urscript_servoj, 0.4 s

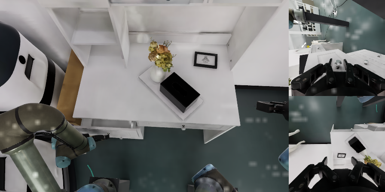R joints 44 -127 110 -96 -69 -41, 378 -366 430, 49 1 -87, -1 100 1, 88. L joints 118 -34 136 -168 -150 34, 317 365 -131, 24 -86 -46, 0 47 -88, 45. Camera 121 41 1057, 39 7 -92, 7 -100 -5
servoj([0.7688, -2.2107, 1.9263, -1.6686, -1.2106, -0.7189]) # right
rq_move(0) # right
servoj([2.0646, -0.5986, 2.3716, -2.9406, -2.6247, 0.6015]) # left
rq_move(125) # left

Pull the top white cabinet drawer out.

servoj([2.0380, -0.5651, 2.3723, -3.0237, -2.6345, 0.5499]) # left
rq_move(171) # left
